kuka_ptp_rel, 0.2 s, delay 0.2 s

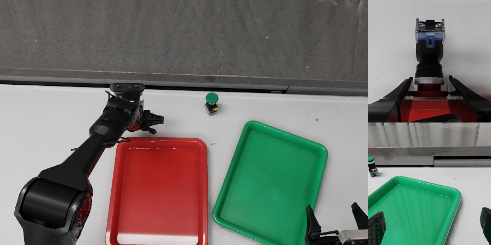R joints 6 0 2 0 16 1, 179 -276 145, 97 8 -25, 7 -100 -2, 97. L joints -15 109 -77 9 39 -22, 433 196 85, 39 5 -92, 0 -100 -6, 37. Camera 9 36 898, 46 3 -89, 2 -100 -2

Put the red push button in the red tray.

L: PTP_REL {A1 -1.80, A2 -0.90, A3 1.02, A4 2.88, A5 1.21, A6 4.19}
L: GRIP(25.5)
